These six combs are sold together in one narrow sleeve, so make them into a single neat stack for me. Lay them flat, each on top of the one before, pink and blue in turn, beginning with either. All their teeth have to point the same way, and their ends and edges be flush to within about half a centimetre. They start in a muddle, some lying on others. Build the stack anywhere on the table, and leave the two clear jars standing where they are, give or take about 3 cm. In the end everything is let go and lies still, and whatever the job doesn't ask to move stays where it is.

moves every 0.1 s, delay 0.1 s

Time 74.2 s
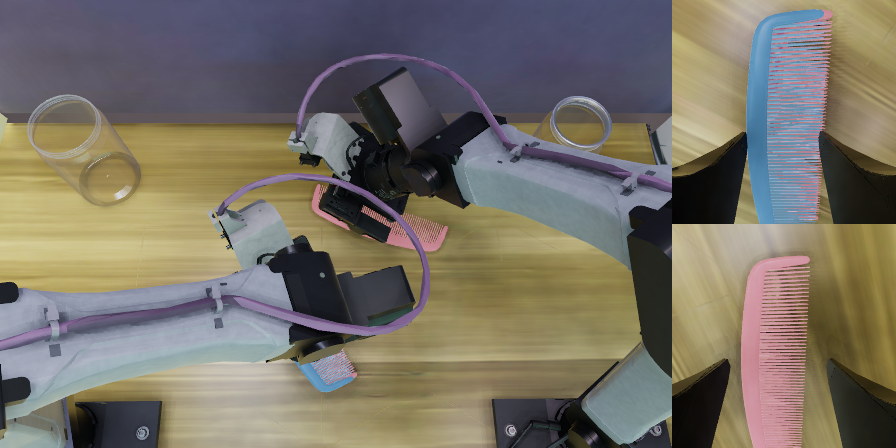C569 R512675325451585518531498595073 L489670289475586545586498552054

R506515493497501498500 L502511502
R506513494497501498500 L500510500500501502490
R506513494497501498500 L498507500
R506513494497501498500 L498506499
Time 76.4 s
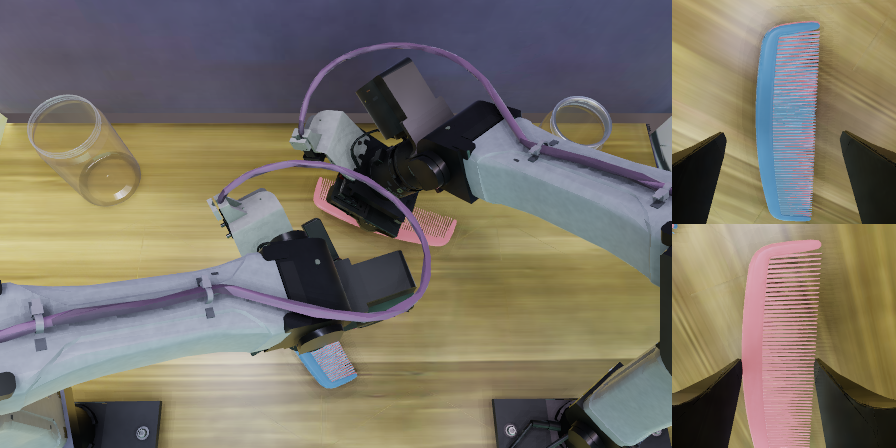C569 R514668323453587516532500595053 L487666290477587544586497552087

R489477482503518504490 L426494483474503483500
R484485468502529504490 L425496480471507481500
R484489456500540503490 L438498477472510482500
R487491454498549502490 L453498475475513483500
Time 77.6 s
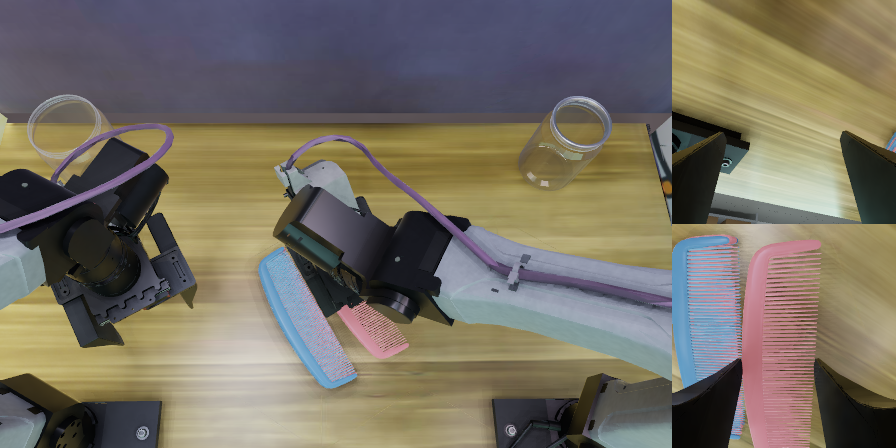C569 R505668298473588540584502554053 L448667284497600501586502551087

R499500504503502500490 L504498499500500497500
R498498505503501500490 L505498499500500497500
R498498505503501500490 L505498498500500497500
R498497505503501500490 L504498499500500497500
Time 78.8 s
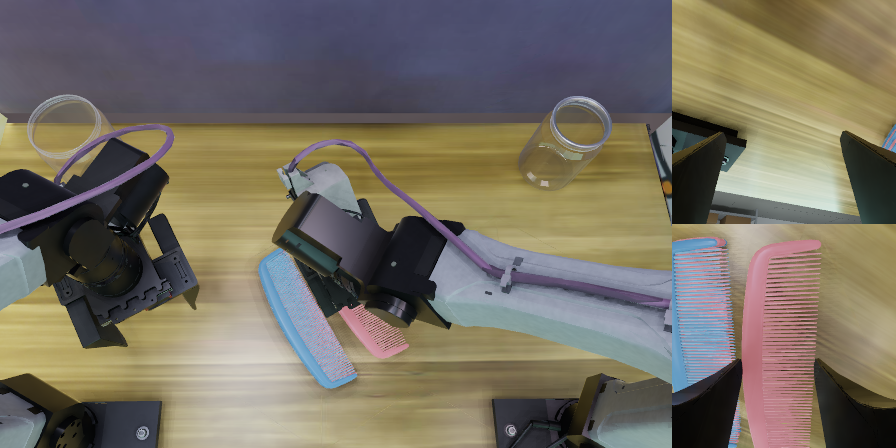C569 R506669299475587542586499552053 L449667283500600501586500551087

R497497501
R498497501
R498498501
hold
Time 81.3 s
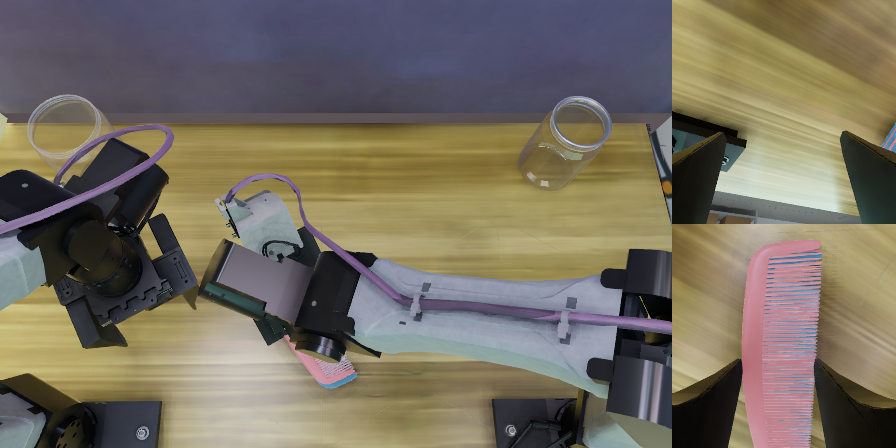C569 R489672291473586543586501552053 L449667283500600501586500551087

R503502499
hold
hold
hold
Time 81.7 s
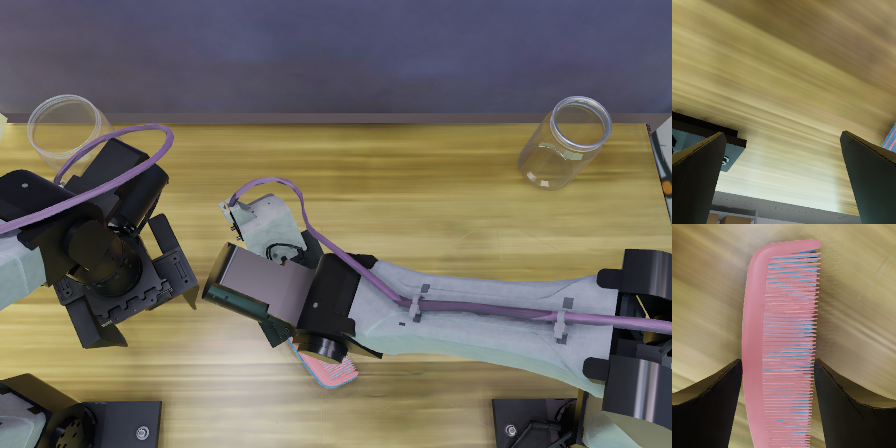C569 R490673291475587542586500552053 L449667283500600501586500551087

hold
R500499500500500500534
R500499500500500500534
R500498500500500500523
R500499500
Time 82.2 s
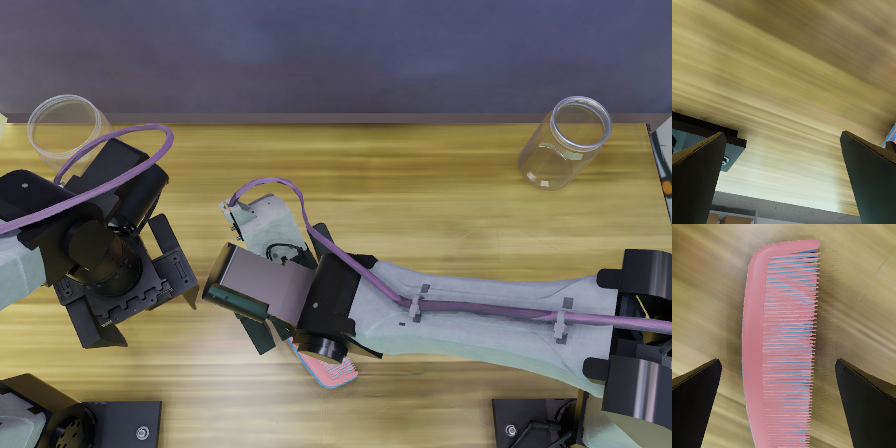C569 R490673291475587542586500552086 L449667283500600501586500551087

R499499500
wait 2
R500501500
R500503499
R502509497
R503515494
R505518492
R505518492
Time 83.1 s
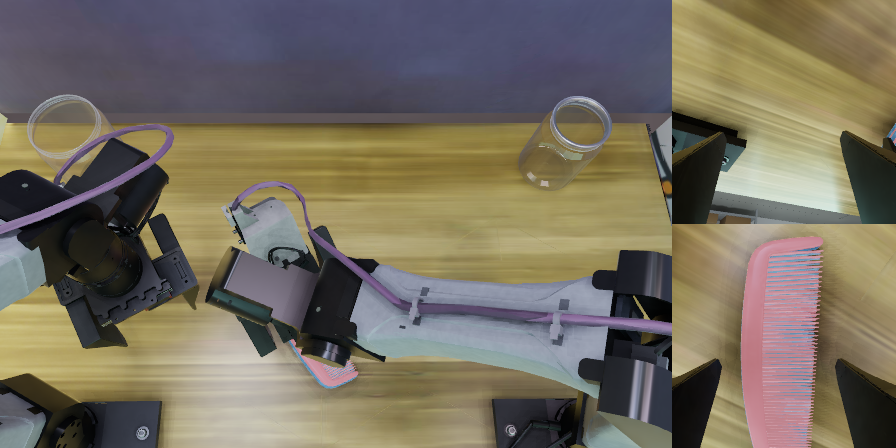C569 R490675290474587542585501552086 L449667283500600501586500551087

R504514495
R504512497
R502509498
R502507498
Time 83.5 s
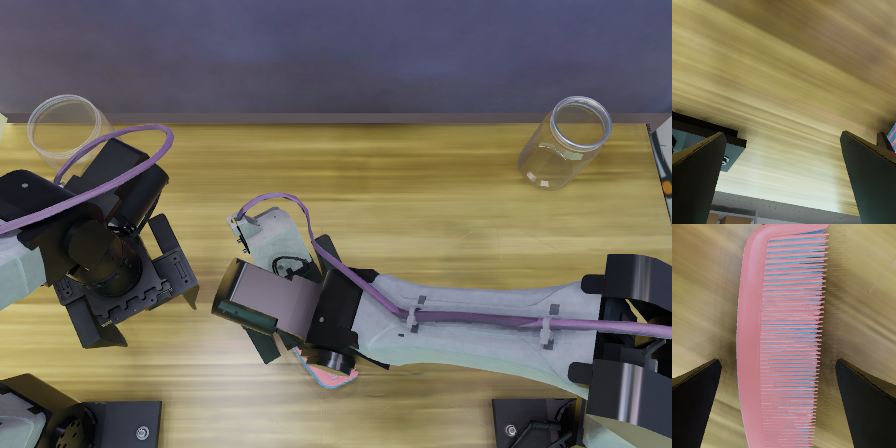C569 R491678289474587542585501552086 L449667283500600501586500551087

R502506498
R502506498
R502506499
R502505499
R501503499
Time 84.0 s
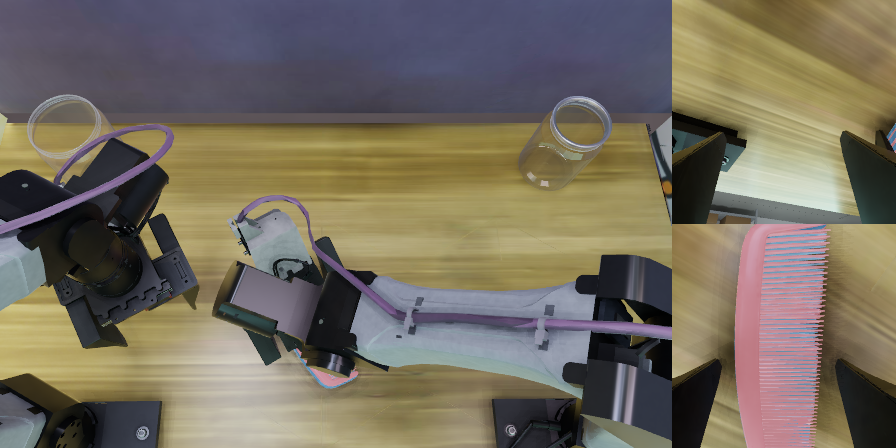C569 R492679289474587542586500552086 L449667283500600501586500551087

hold
hold
hold
hold
R500500500500500500460
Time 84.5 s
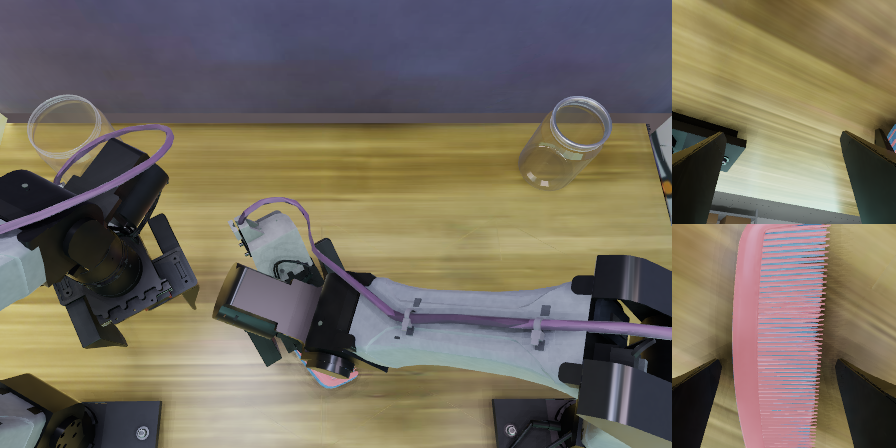C569 R492680288475587542586500552086 L449667283500600501586500551087

R500500500500500500460
R500500500500500500474
R500500500500500500490
R500500500500500500490
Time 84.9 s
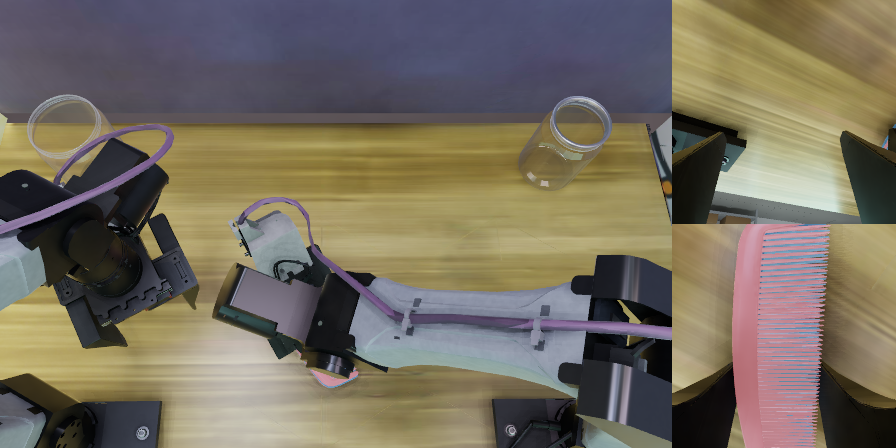C569 R492680289475587543586500551054 L449667283500600501586500551087

R500500500500500500490
R500500500500500500534
R500500500500500500534
R500500500500500500523
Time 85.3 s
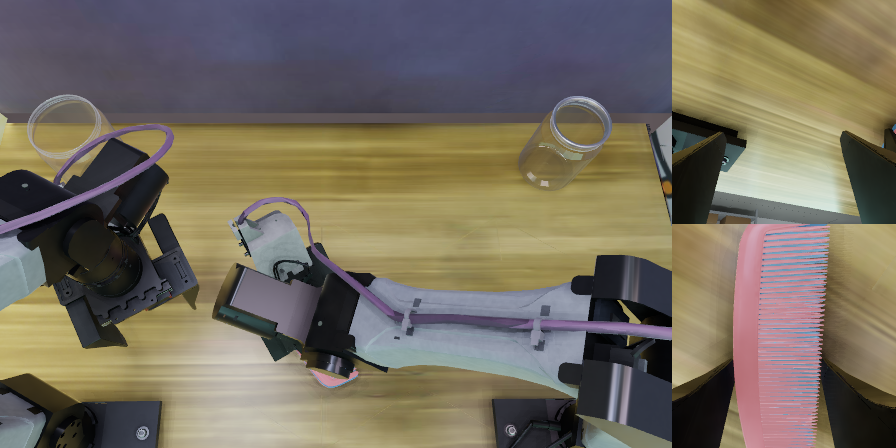C569 R492680289475587543586500552075 L449667283500600501586500551087

hold
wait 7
R494474502501500504500
R487448504503500509500
R487428504503500510500
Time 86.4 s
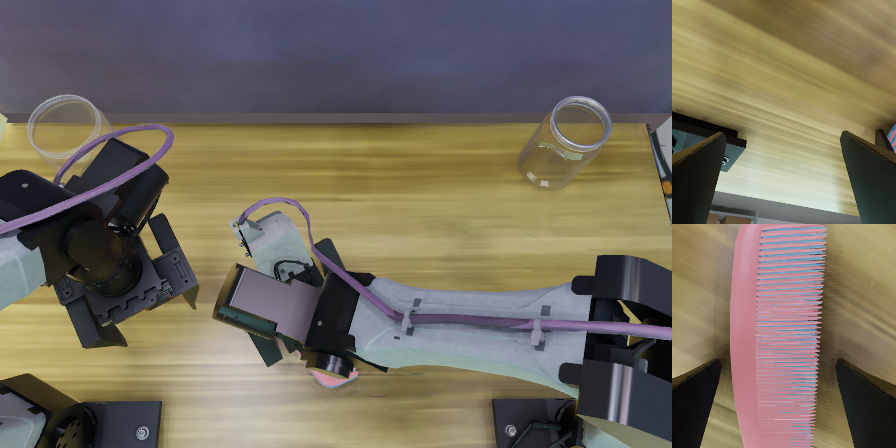C569 R493679288477588542586498551087 L449667283500600501586500551087

R483412505504500512500
R488420510503499511500
R495435514501499508500
R508467526491499499500
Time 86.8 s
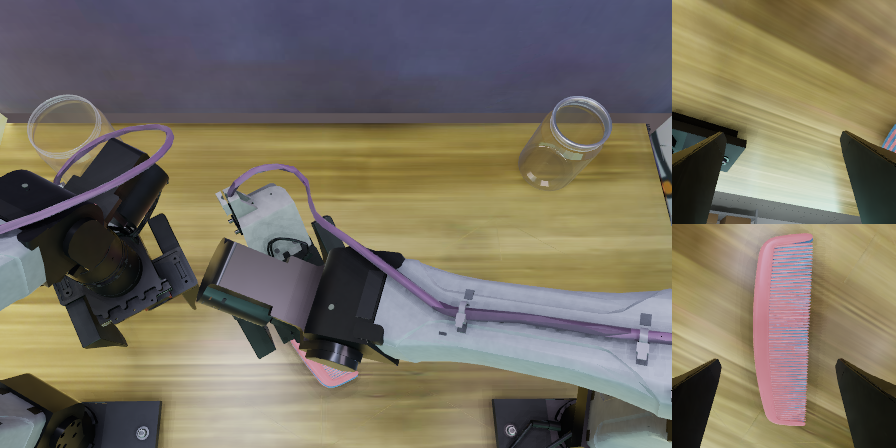C569 R492660289474586543586501551087 L449667283500600501586500551087

R517490538483498492500
R524498549474497488500
R528503550467494486500
R518497542471493493500
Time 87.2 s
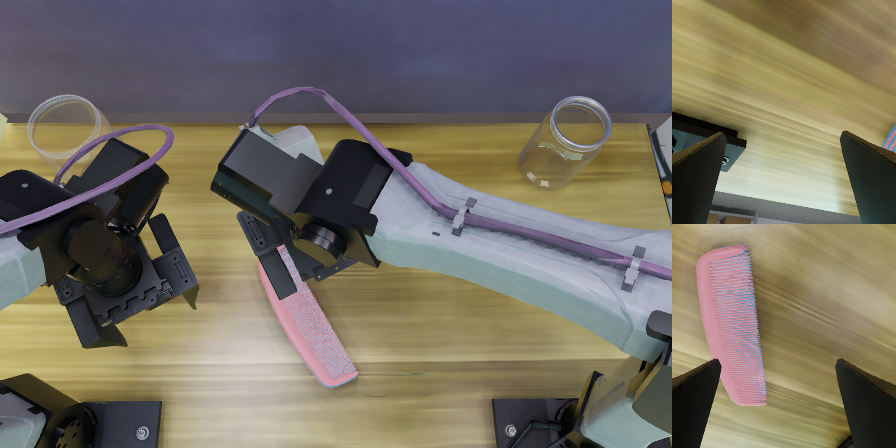C569 R502657302492596525589495546087 L449667283500600501586500551087

R507493533478492500500
R497492517487492505500
R490493509494493507500
R490497499497495505500
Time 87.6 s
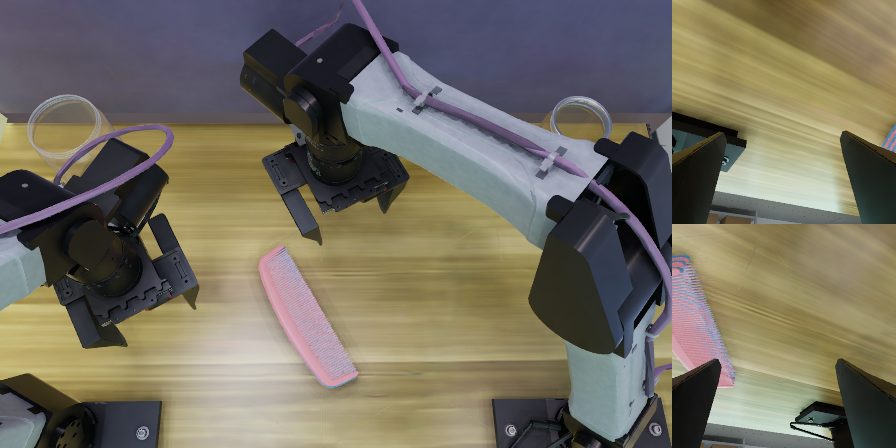C569 R507658313500600503587498548087 L449667283500600501586500551087

R493501494498497502500
R495503492498498501500
R497504490497498499500
R498504492
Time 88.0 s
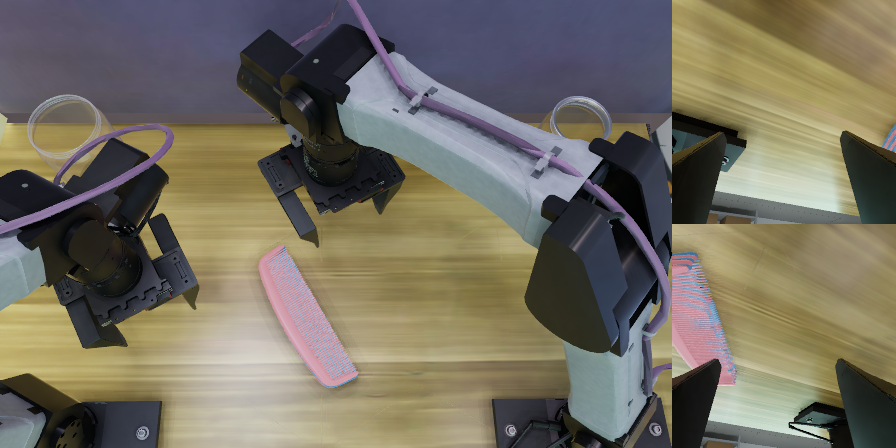C569 R506658312500600502586499551087 L449667283500600501586500551087

R498502494
R499501496
R499501496
R499500496
R499500496
R499501497
R499500497
R499500498
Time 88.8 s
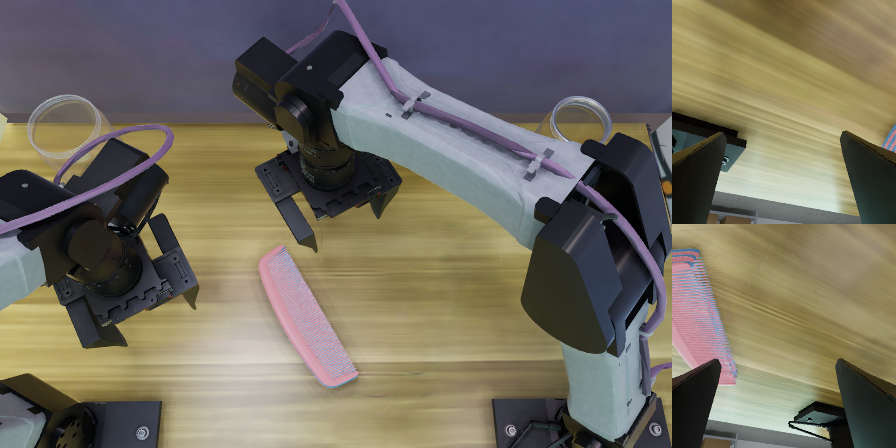C569 R506659311500600501586499551087 L449667283500600501586500551087

hold
hold
hold
hold
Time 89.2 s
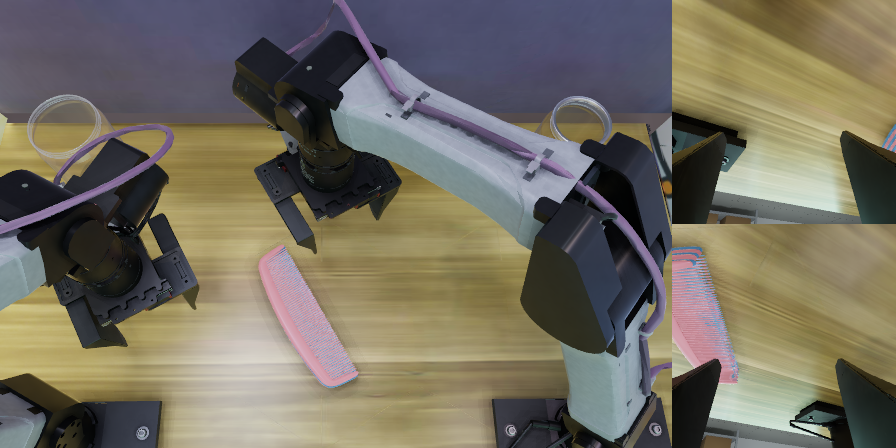C569 R506659311500600500586500551087 L449667283500600501586500551087

hold
hold
hold
hold
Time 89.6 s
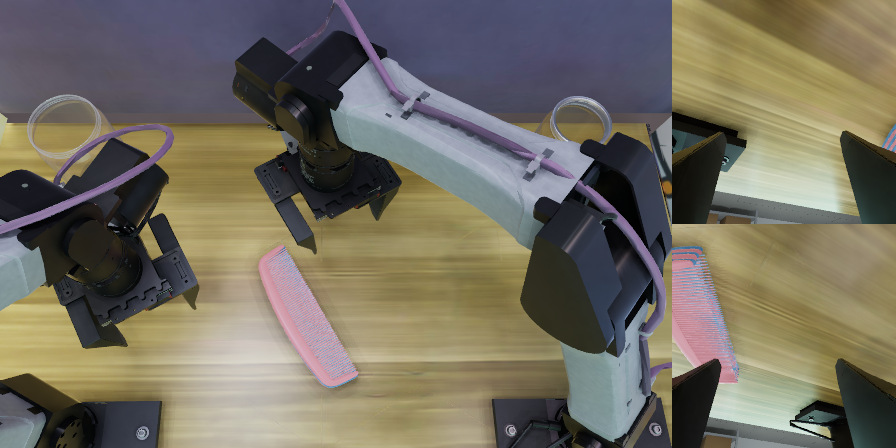C569 R506659311500600500586500551087 L449667283500600501586500551087

hold
hold
hold
hold
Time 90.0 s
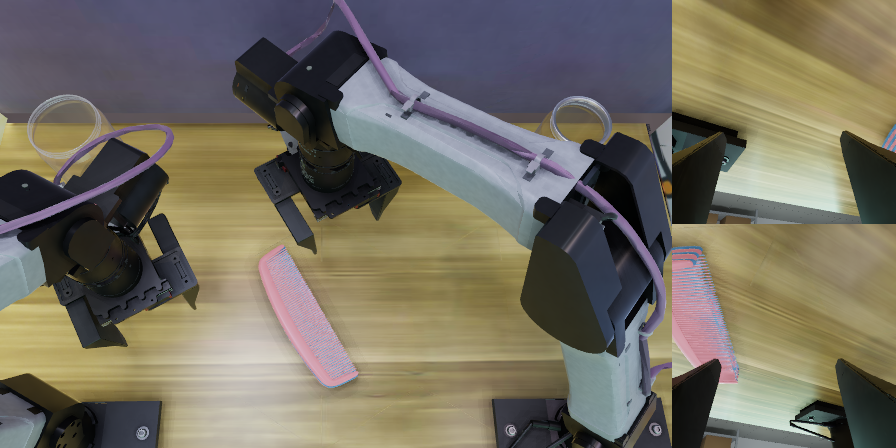C569 R506659311500600500586500551087 L449667283500600501586500551087

hold
hold
hold
hold
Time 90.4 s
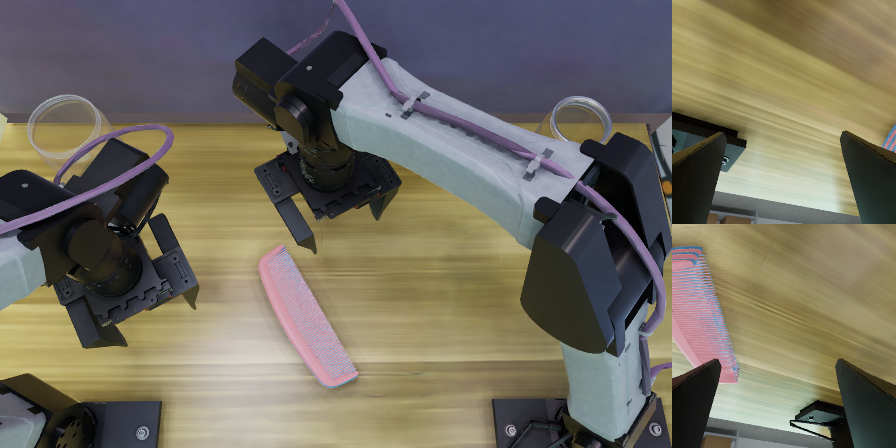C569 R506659311500600500586500551087 L449667283500600501586500551087

done
